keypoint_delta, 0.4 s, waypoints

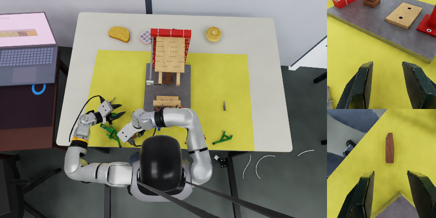R -112 962 187, -18 97 -17, -69 0 73, 37. L -182 947 290, 78 43 46, 51 -1 -86, 34. Camera 1024, 1 96 30, 100 -1 0

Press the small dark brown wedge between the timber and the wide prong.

R500513500505498492498501499 L500500500498500504502500496
